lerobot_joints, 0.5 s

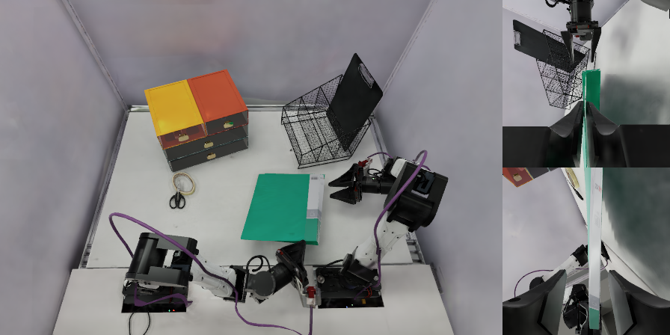R joints -29 110 63 -68 -66 -10, 274 -283 120, 29 88 -37, -39 -24 -89, 48. L joints -99 106 43 60 -40 61, 68 -147 169, 52 -85 -4, -40 -20 -89, 2. Camera -162 9 970, 53 -1 -85, -2 -100 0
{"right_j1.pos": -29.3, "right_j2.pos": 110.2, "right_j3.pos": 63.3, "right_j4.pos": -68.0, "right_j5.pos": -65.6, "right_j6.pos": -9.5, "right_grip.pos": 53, "left_j1.pos": -98.8, "left_j2.pos": 105.8, "left_j3.pos": 42.8, "left_j4.pos": 59.7, "left_j5.pos": -40.1, "left_j6.pos": 61.0, "left_grip.pos": 2}

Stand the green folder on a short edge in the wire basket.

{"right_j1.pos": -28.2, "right_j2.pos": 110.2, "right_j3.pos": 65.0, "right_j4.pos": -69.4, "right_j5.pos": -65.6, "right_j6.pos": -9.4, "right_grip.pos": 53, "left_j1.pos": -98.9, "left_j2.pos": 103.0, "left_j3.pos": 41.9, "left_j4.pos": 62.9, "left_j5.pos": -41.3, "left_j6.pos": 59.2, "left_grip.pos": 0}
